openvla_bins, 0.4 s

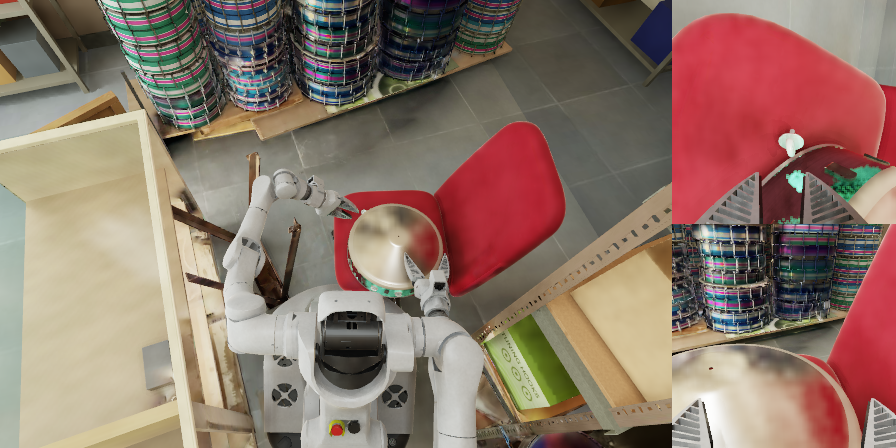R 298 109 1309, 3 -64 77, 100 2 -1, 119. L 62 -42 1515, 70 28 66, 68 -54 -49, 31. Camera 1817, 2 -47 -88

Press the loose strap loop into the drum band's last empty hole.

128 128 128 128 128 128 252 128 128 128 128 129 128 67
